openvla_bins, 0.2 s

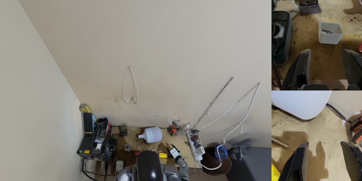R 287 476 946, -31 -32 89, 81 -58 8, 39. L -105 540 873, 9 -35 93, 100 6 -7, 36. Camera 1097, -1 -69 -72

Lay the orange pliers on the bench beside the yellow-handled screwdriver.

140 119 130 149 130 162 122 128 128 128 128 128 128 114
